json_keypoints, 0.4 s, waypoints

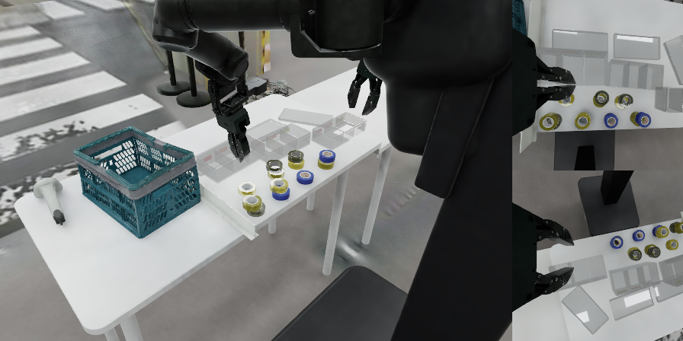R 315 -409 132, 5 20 -98, 97 -25 0, 59. L 426 43 89, 1 -21 -98, -100 -3 0, 2. Camera -291 667 709, 59 -56 -58, -69 -72 0
{"right": {"points": [308.0, -432.4, 249.6, 276.4, -398.6, 132.1, 352.8, -418.5, 132.3]}, "left": {"points": [424.3, 68.8, 206.3, 414.6, 43.0, 89.0, 436.6, 43.7, 89.1]}}

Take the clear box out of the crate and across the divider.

{"right": {"points": [308.3, -432.8, 249.7, 276.0, -398.7, 132.2, 353.6, -418.9, 132.3]}, "left": {"points": [423.5, 70.5, 167.0, 414.6, 45.0, 49.6, 434.6, 45.6, 49.7]}}
